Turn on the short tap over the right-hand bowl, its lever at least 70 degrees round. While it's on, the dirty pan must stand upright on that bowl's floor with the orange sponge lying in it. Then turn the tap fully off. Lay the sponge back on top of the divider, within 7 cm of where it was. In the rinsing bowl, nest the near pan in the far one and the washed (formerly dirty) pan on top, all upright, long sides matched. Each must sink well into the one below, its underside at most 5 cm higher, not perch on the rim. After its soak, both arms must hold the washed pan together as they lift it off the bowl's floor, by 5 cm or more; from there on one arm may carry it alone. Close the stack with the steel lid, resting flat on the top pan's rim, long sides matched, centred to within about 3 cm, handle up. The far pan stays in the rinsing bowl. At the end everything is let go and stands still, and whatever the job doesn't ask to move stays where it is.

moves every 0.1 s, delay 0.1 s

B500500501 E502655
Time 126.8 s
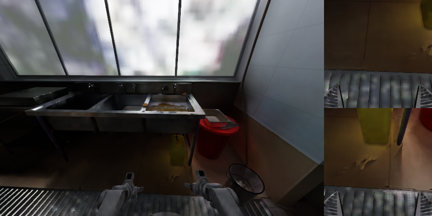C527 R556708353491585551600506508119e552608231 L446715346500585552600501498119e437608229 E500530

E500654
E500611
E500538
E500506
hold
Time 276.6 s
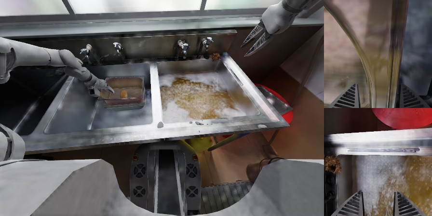C556 R609567382494593537511537408049e584456281 L389662394500595530401503490065e407522307 E500557

L499506497
L498505498
L498504498
L499504498
L499505498
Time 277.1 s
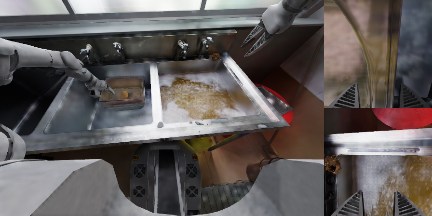C556 R609567382494593537511537408049e584456281 L389664394500595530401503490065e408523307 E500557

L499505498
L499504498
L499504498
L499504498
L499504498
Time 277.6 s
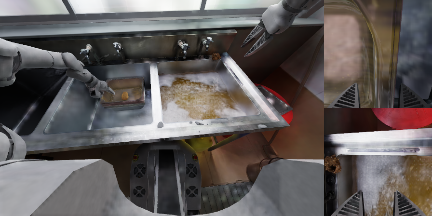C556 R609567382494593537511537408049e584456281 L389665394500595530401503490065e408524308 E500557

L499504499
L499503499
L499502498
L499501498
L499501498
L498501499
L498501499
L499501499
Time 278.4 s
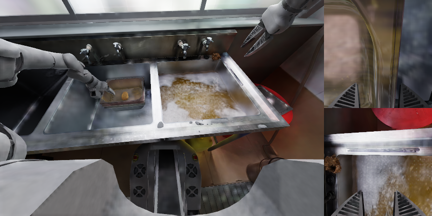C556 R609567382494593537511537408049e584456281 L389666394500595530401503490065e408525308 E500557

hold
hold
L499481492499500500515
L499461485500500500515
L498447487501500499508
L499445488
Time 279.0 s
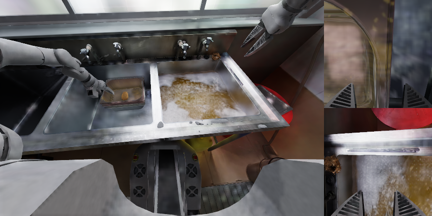C556 R609567382494593537511537408049e584456281 L389661389499596528401502490078e404519304 E500557

L498445488
L499445488
L499465494
L499486500
L498498500
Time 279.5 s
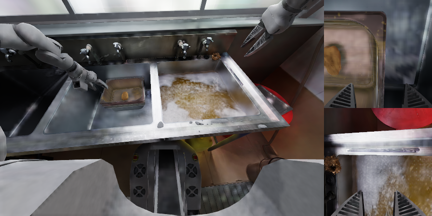C556 R609567382494593537511537408049e584456281 L389637383501596529401504490079e393504290 E500557

hold
hold
L517505505e504501506
L559519514500501497500e514507521
L594534513498501493500e524514533
L581535502496500494500e522515529
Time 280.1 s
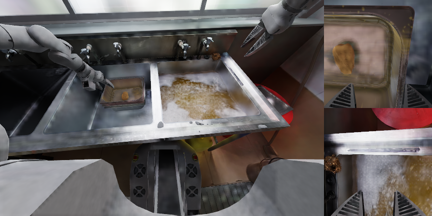C556 R609567382494593537511537408049e584456281 L403641387504595529401507489079e396505293 E500557

L538522496497500498500e511510515
L509509497
L502502500
L502500501
hold
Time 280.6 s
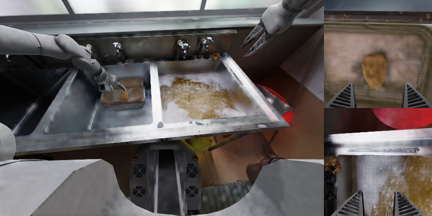C556 R609567382494593537511537408049e584456281 L418648387507596526401510489079e401509300 E500557

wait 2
L503505500500501500500
L505511500
L505514500500502500500
L504514500
L504513501500502500500
L503512501
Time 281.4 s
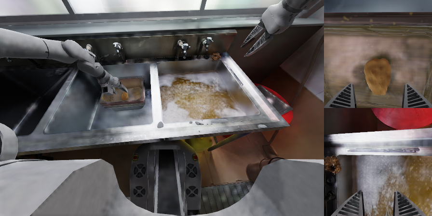C556 R609567382494593537511537408049e584456281 L421654387508596526401510491079e403511302 E500557

L502511502
L501510503
L500509503
L500508503
L500507503
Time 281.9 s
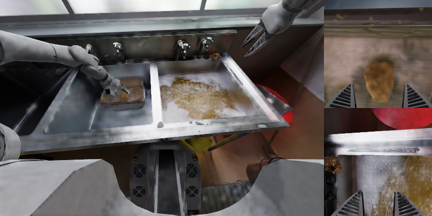C556 R609567382494593537511537408049e584456281 L422659387508596526401510492079e405515304 E500557

L500506503
L500506503
L500505502
L500504502
L500504502
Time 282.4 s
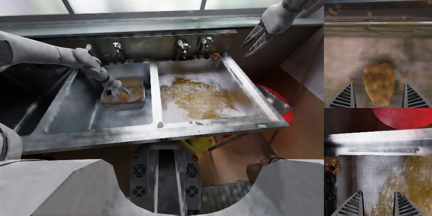C556 R609567382494593537511537408049e584456281 L422662388508596526401510492079e407517306 E500557

L500504502
L500503502
L500503503
L500502502
L499502501
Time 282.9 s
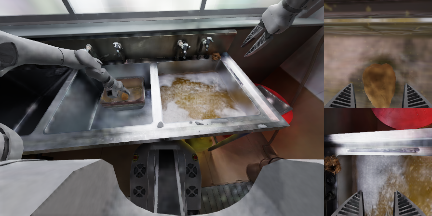C556 R609567382494593537511537408049e584456281 L422663389508596526401510492079e408518307 E500557

L499502502
L500502502
L500502502
L500502502
L500502502
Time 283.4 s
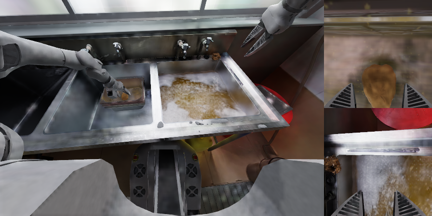C556 R609567382494593537511537408049e584456281 L422665389508596526401510492079e408519308 E500557

L500502502
L500502502
L500502502
L500502502
hold
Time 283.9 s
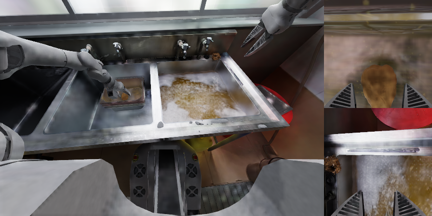C556 R609567382494593537511537408049e584456281 L422666390508596526401510492079e409520308 E500557

hold
hold
hold
hold
L499500500500500500460
L499500500500500500460
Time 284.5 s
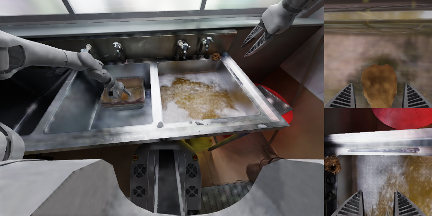C556 R609567382494593537511537408049e584456281 L422666390508596526401510492069e409520308 E500557

L500500500500500500479
L500500499500500500495
L500500499500500500495
L500500500500500500495
L499500500500500500505
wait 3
L501476495
L501452490
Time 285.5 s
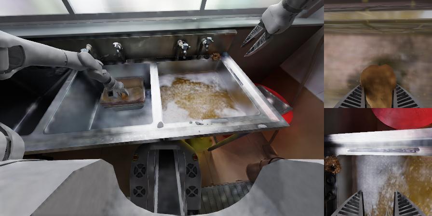C556 R609567382494593537511537408049e584456281 L422666390508596526401511492043e409520308 E500557

L503437491
L504436491
L512438488
L518441485
L526447481
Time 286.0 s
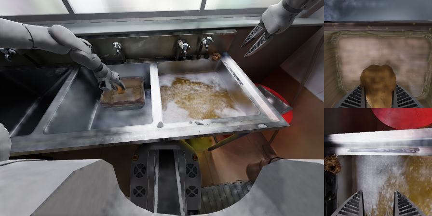C556 R609567382494593537511537408049e584456281 L425640383508596526401510492043e399504296 E500557

L532451479
L536454477
L537456478
L537457477
L537457478
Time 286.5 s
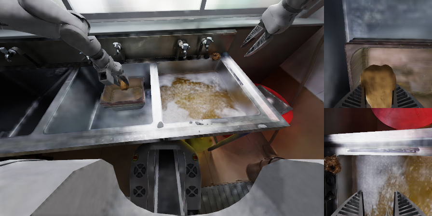C556 R609567382494593537511537408049e584456281 L441617371508596525401510492043e393495284 E500557

L537456478
L537457478
L522474488
L506490498e504490498
Le503494500
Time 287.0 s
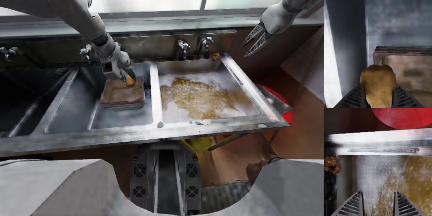C556 R609567382494593537511537408049e584456281 L457599360508596526401511492043e393487279 E500557

L501497501
L501498500
L501499500
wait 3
L509498498e503496502
L529493493500502498500e510487506
L552489485500504495500e520477509
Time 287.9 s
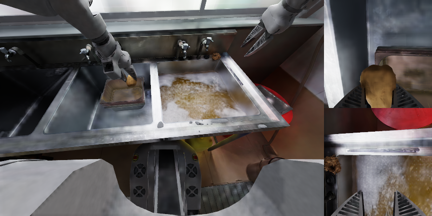C556 R609567382494593537511537408049e584456281 L461598360509596526401512492043e396484280 E500557

L568489476500505495500e530467510
L571492467500505496500e541461511
L563499460499504498500e549458507
L546508457499501501500e554458503
L526515460500499504500e556462498
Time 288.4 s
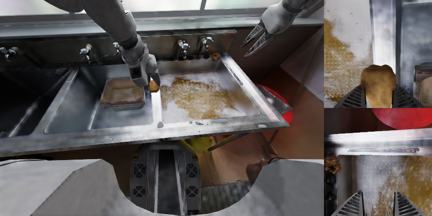C556 R609567382494593537511537408049e584456281 L494595343519595523402521497043e413468284 E500557

L506519467502498507500e555468494
L493519476503497508500e549475492
L486515484503497507500e539483493
L487509492502498505500e524490494
L493504498501499503500e511496498
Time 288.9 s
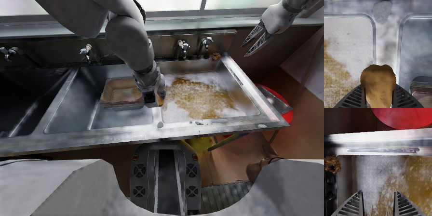C556 R609567382494593537511537408049e584456281 L496603330510596525401512492043e435455282 E500557

L498501500
hold
hold
hold
L499504500
L499506500
